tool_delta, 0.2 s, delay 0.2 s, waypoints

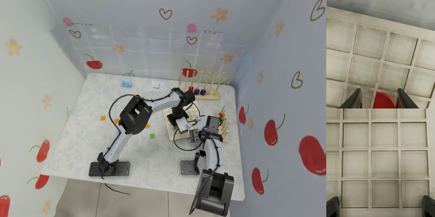R 190 895 357, -11 87 49, 98 1 20, 80. L 78 890 396, 8 97 -24, -91 -2 -41, 34. Camera 914, -1 87 50, 100 1 0

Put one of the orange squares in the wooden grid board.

R488496503501495503501 L491506467499495498499
